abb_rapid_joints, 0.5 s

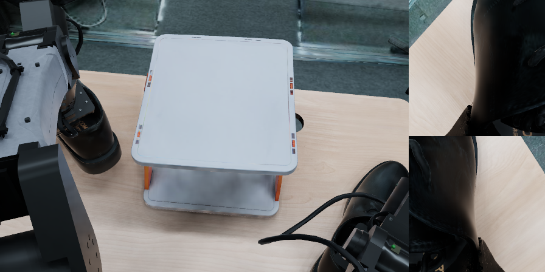R joints -29 42 28 -52 10 3, 134 -243 70, 25 -34 -91, -60 -79 14, 5. L joints 20 87 67 -53 -15 -22, 292 287 124, 17 33 -93, 70 -70 -12, 6. Camera -55 0 707, 52 6 -85, 11 -99 0
T_ROB_R: MoveAbsJ [-29.3,42.0,27.6,-52.2,9.9,3.2], vmax, fine, tool0;
T_ROB_R: g_MoveTo 4.7;
T_ROB_L: MoveAbsJ [20.5,87.5,67.0,-52.6,-14.7,-22.0], vmax, fine, tool0;
T_ROB_L: g_MoveTo 6.2;

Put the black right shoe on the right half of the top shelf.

T_ROB_R: MoveAbsJ [-26.1,46.6,47.9,-67.3,8.0,1.1], vmax, fine, tool0;
T_ROB_R: g_MoveTo 0.0;
T_ROB_L: MoveAbsJ [21.6,84.1,91.1,-73.4,-5.4,-0.3], vmax, fine, tool0;
T_ROB_L: g_MoveTo 0.0;
